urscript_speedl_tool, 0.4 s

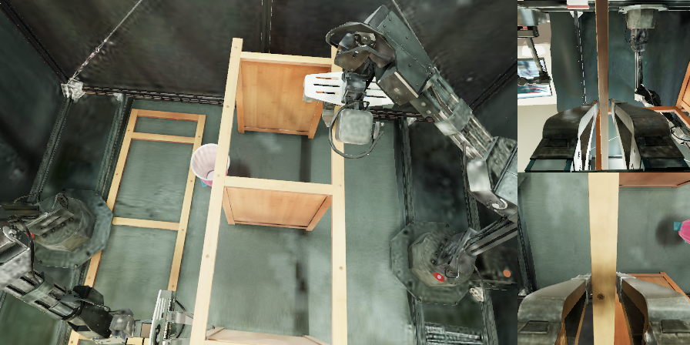R 156 553 331, -1 100 -7, -100 0 8, 21. L -90 726 -43, 100 -8 -3, 3 -1 100, 12. Camera 890, 1 93 38, 100 -1 0

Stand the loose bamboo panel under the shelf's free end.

speedl(in_tool([0.000, 0.000, 0.000, 0.00, 0.00, 0.00]), a=5) # right
rq_move(255) # right
speedl(in_tool([-0.001, 0.000, 0.000, 0.00, 0.00, 0.00]), a=5) # left
rq_move(203) # left
